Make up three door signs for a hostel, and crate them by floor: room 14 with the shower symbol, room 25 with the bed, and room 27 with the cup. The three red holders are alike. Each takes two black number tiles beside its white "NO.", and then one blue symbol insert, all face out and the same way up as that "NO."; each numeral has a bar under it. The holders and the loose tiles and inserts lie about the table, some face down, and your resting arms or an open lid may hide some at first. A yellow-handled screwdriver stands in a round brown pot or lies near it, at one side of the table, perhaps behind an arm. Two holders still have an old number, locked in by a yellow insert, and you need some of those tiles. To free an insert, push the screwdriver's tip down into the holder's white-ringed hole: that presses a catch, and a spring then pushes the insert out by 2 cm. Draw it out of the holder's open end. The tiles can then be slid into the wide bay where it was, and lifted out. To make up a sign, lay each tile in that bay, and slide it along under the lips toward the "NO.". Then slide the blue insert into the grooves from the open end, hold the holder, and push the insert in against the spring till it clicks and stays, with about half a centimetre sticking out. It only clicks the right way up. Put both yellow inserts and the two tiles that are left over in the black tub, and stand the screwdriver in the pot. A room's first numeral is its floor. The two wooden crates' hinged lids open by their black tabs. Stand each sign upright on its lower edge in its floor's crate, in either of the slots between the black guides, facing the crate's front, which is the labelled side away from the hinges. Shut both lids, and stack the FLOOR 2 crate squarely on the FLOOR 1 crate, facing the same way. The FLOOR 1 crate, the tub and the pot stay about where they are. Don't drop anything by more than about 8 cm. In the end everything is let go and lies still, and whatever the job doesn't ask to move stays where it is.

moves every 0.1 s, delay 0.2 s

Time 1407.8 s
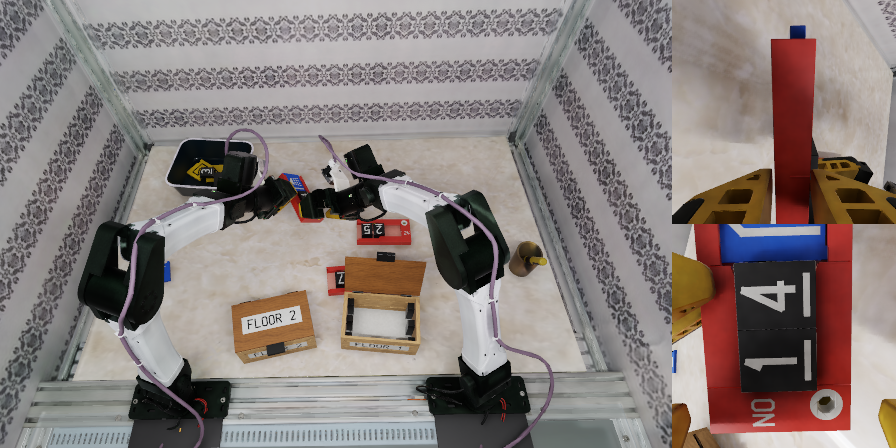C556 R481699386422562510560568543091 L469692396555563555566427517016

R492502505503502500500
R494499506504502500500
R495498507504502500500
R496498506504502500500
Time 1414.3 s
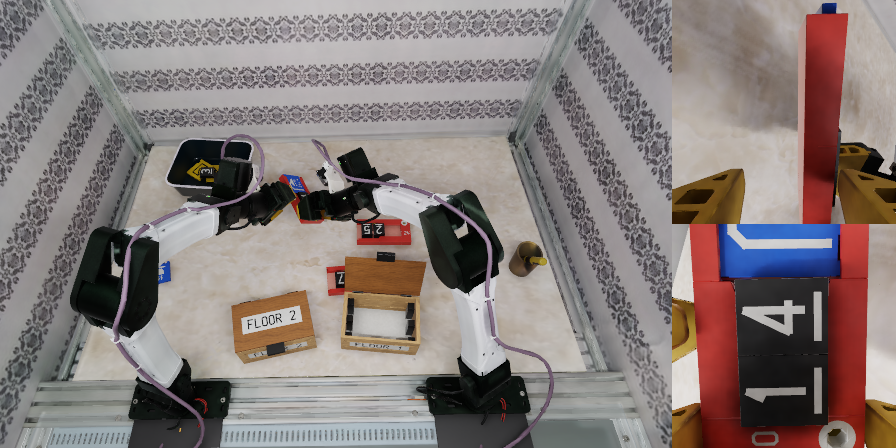C556 R478700387423562513561566544070 L466694392554566553568429518044

R499498500 L509493512502498497500
R498497500 L509493512501498497500
R497497499 L507492511501498497500
R496496498 L506491510501498497500
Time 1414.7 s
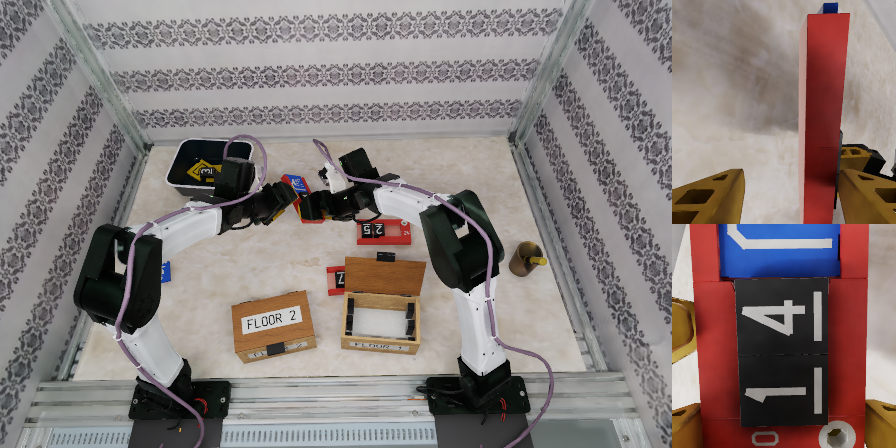C556 R479701388424563514562566543070 L467695393555565553568429517044

R495496497 L505491509501498497500
R495496497 L505491509501498497500
R495496497 L505491509501498497500
R495496497 L505491509501498497500
R495495497500498502490 L504491508501498498500
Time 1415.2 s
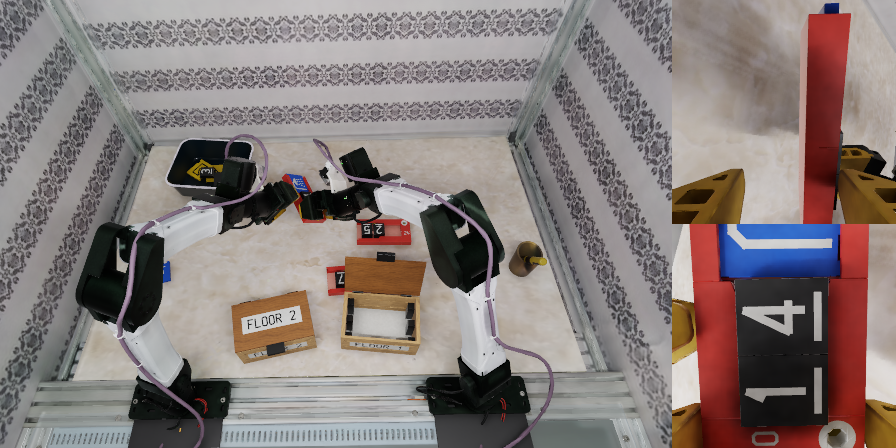C556 R480701388424563515563565542070 L468695394555565553568429518044

R495496497500498502490 L503491506
R502498504 L500494501
R509500511502504498490 L499497499
R509501511502504498490 L499498498
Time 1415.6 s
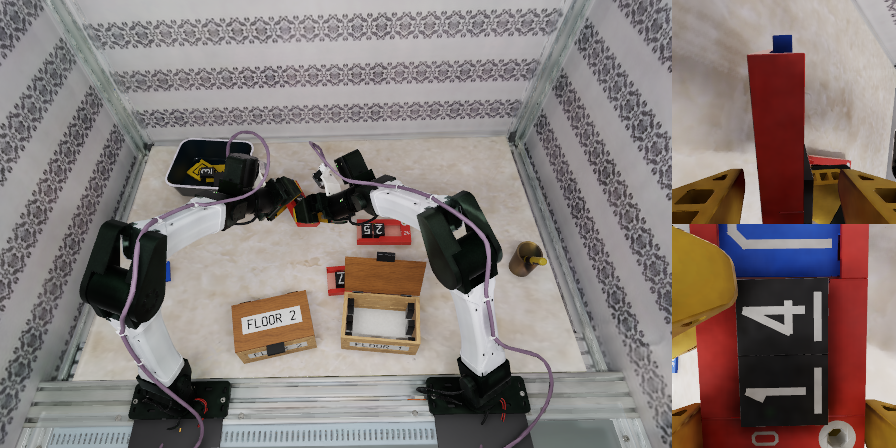C556 R475700384421561509557568545070 L469693396555564554566427518044

R508501510502504498490 L499498498
R508501509501504498490 L499498498
R506501508501503498490 L499498498
R503501505501502498490 L499498498
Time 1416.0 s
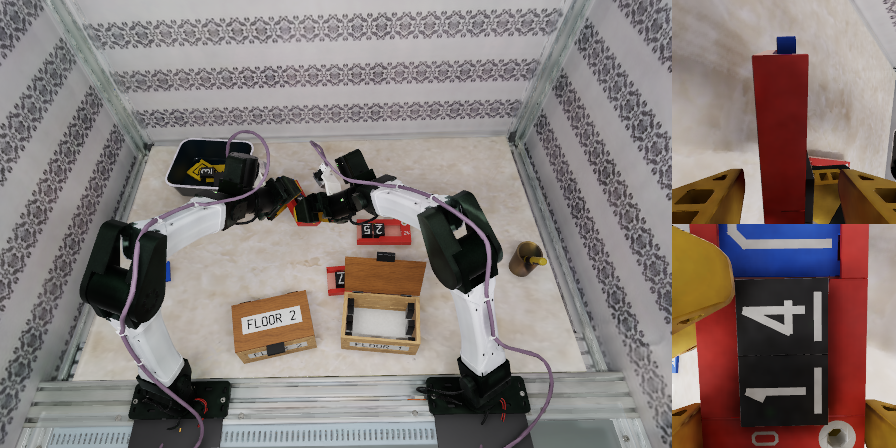C556 R477700386421561510558568545070 L469693396555564554566427519044

R501500502 L499498498
L499498498
L499498498
L499498498
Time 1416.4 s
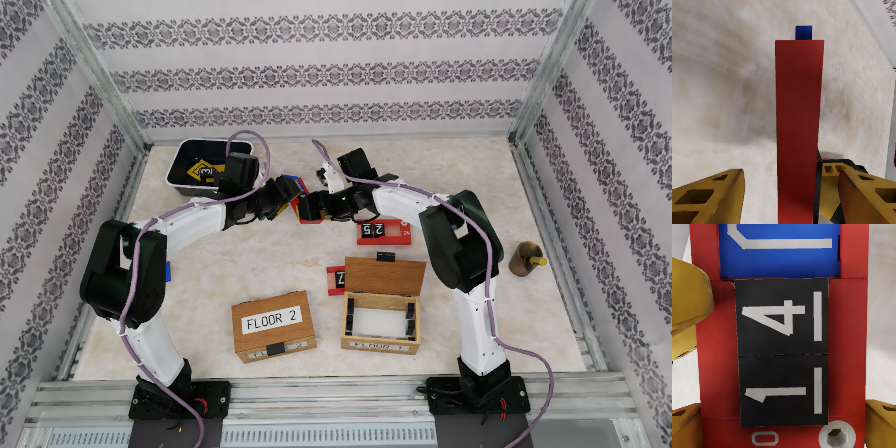C556 R478700387422562512560567544070 L469693396555564554566427519044

L499498498
L499498498
R500501498
hold
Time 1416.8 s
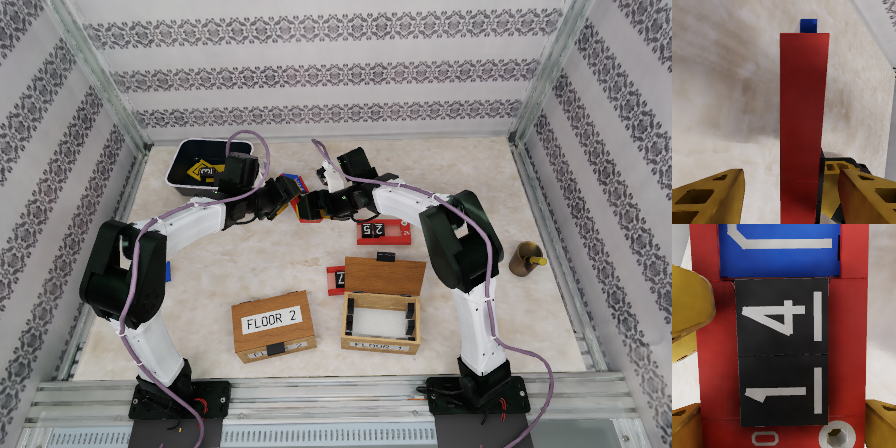C556 R478700388422562513560566545070 L469693396555563554566427518044

L499502499
L500503499
L500502500
L500502500
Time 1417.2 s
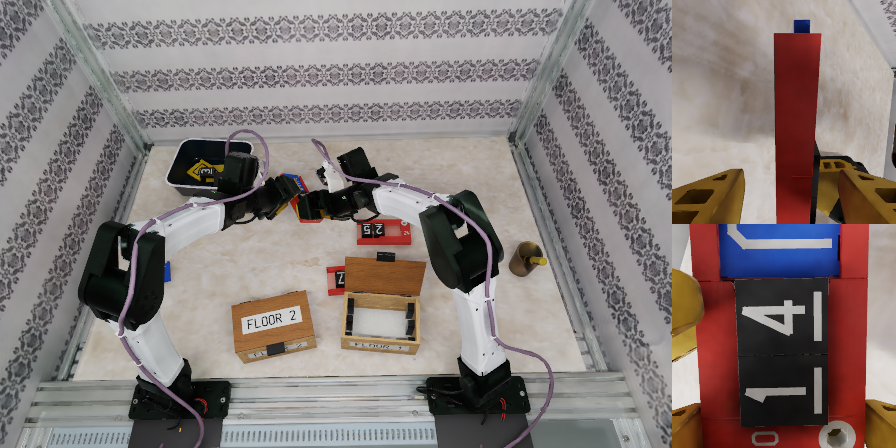C556 R478700387422562513560566544070 L469693396555563554566427518044

L500502500
hold
hold
hold
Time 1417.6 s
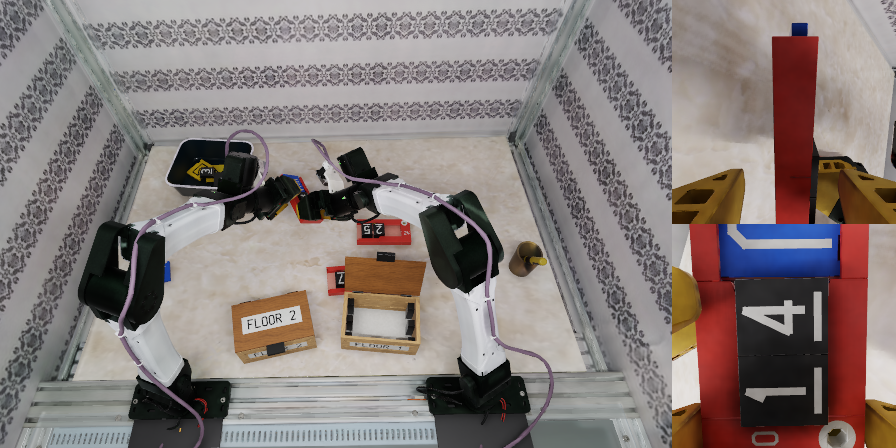C556 R478700387423562512560567544070 L469693396555564554566427518044

L500502500500501500464
L500502500500501500464
L500502500500500500481
L500502500500500500493
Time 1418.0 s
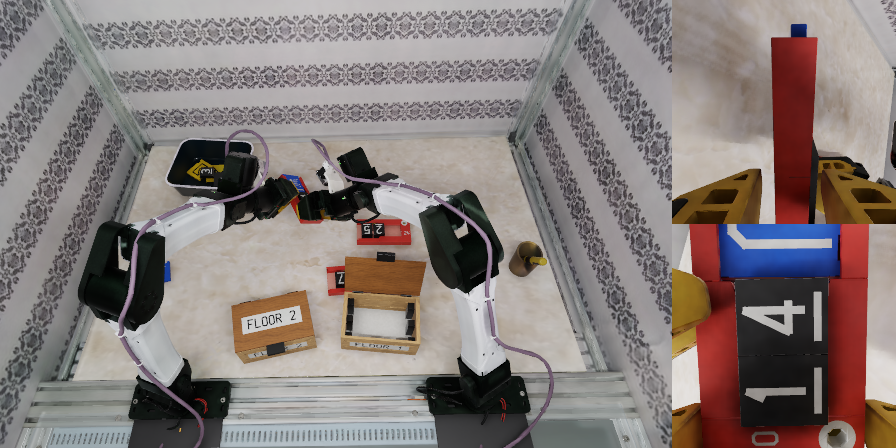C556 R478700387423562512560567544070 L469693396555564554566427518021

L499502500500500500493
L500502500500500500493
hold
hold
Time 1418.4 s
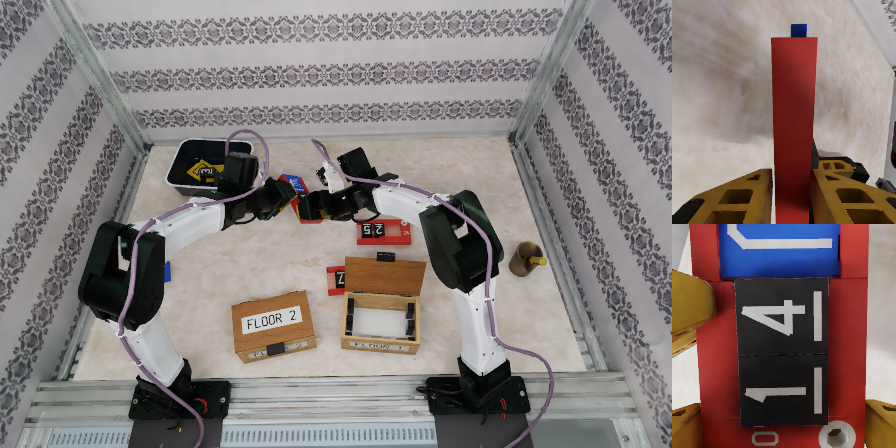C556 R478700387423562512560567544070 L469693396555564554566427518016

R500500500500500500522
R500500500500500500522
R500501500500500500515
R501504499 L500499502
R501507499 L501498502
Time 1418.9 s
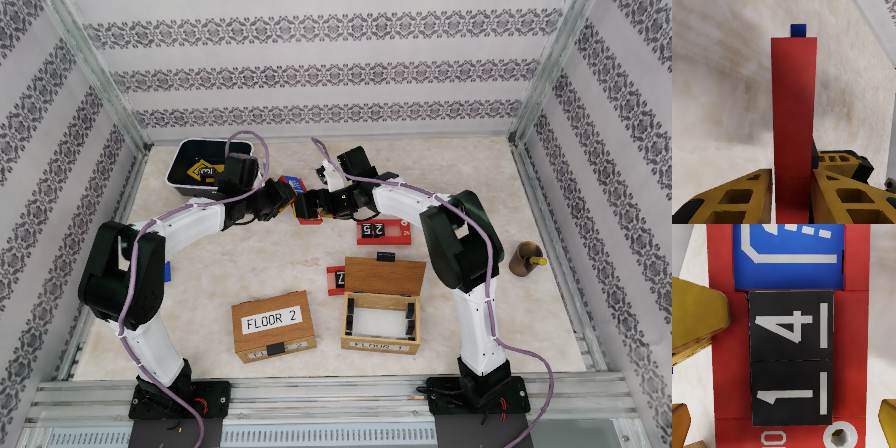C556 R478699388422561513560566545091 L469694395554564554567428519016

R501506499 L501498502
R509503495497500499500 L501498502
R518500493496499498500 L501498502
R526493490496499498500 L501498502
R532489488495499498500 L501498502
R530490485494499498500 L500498502
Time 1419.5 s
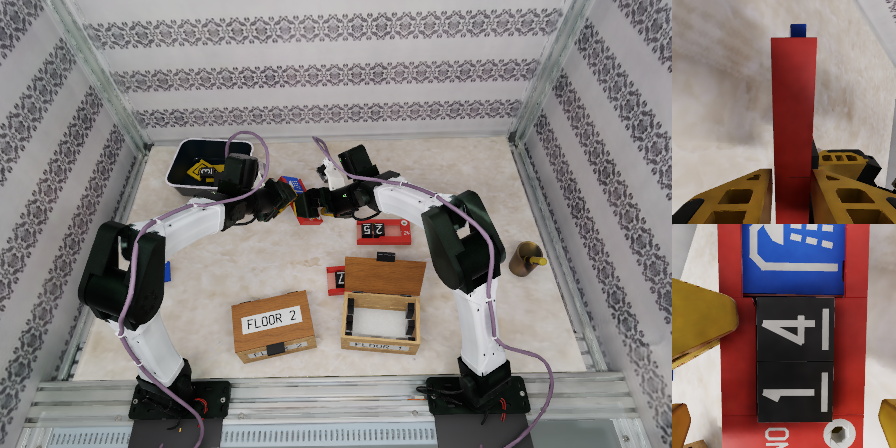C556 R479697388422561514560566546091 L469694395554564554567428519016

R523499482493499498500 L501498502
R519507482492500497500 L501498502
R517512484491501497500 L501498502
R515512487491501497500 L501498502
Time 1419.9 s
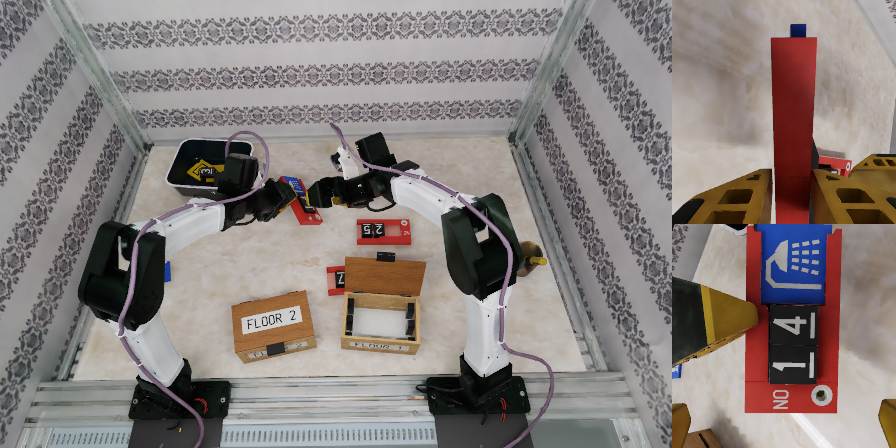C556 R487689389422560517560565547091 L469694395554564554567428519016

R509513488492500498500 L500498502
R503515488492500498500 L500498502
R498517487493499498500 L501498502
R496518488493499498500 L501498501
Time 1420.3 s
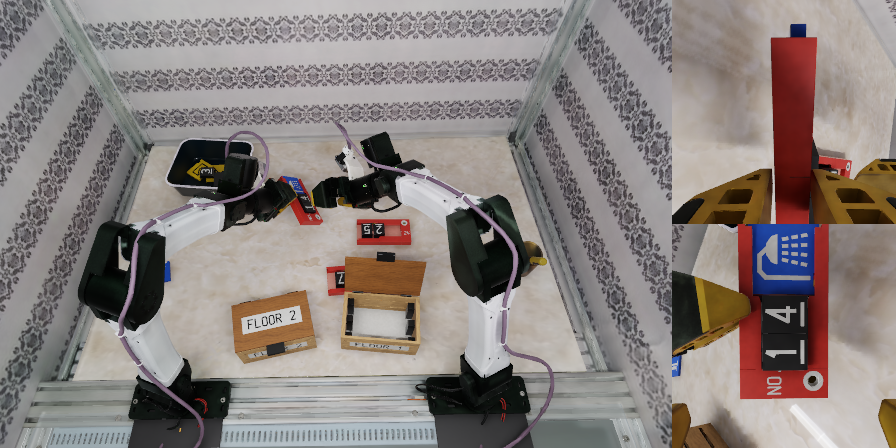C556 R489689389422561517561565545091 L469694395554564554566428519016

R495519488493499498500 L501498501
R495520489493499498500
R495520489493499498500
R497520491493500498500
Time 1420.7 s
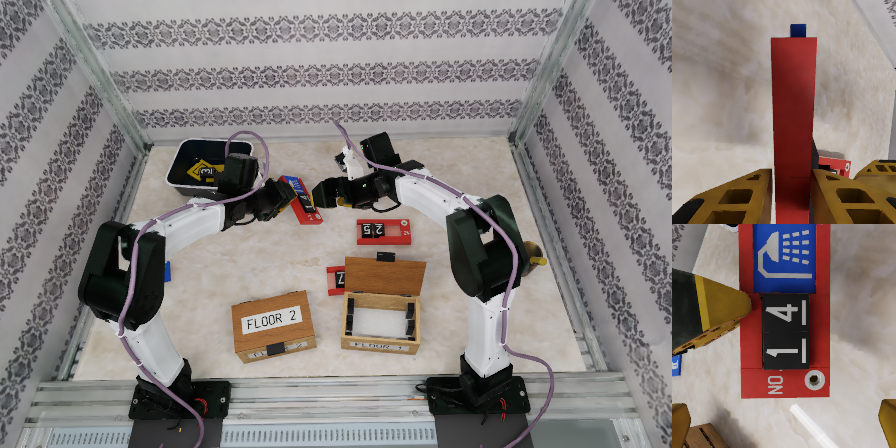C556 R488689388422561517561565546091 L469693396554564554566428519016

R498520491493500498500
R499520491493500498500
R499520492493500498500
R498520491493500498500
R499519492493500498500
R499517494494500498500
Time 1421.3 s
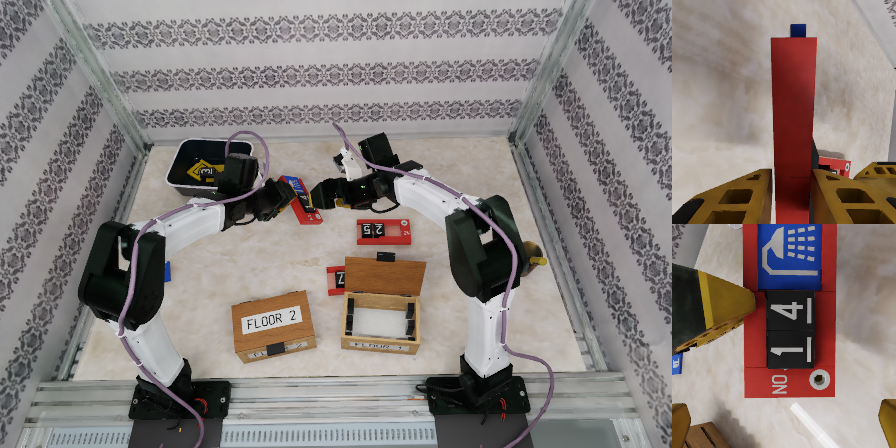C556 R488689387422561516561565546091 L469693396554564554566428519016

R500514497495500499500
R501512498496500499500
R501509498
R501504498
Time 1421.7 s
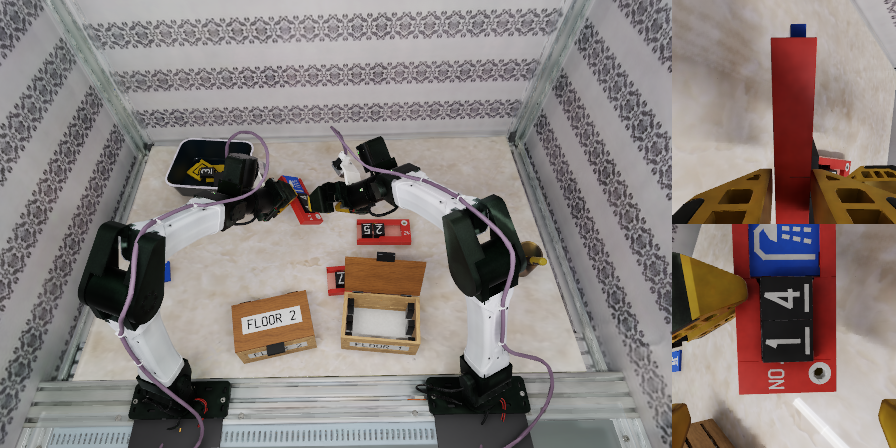C556 R487693386423563513561566543091 L469693396554564554566428519016

hold
hold
hold
hold
hold
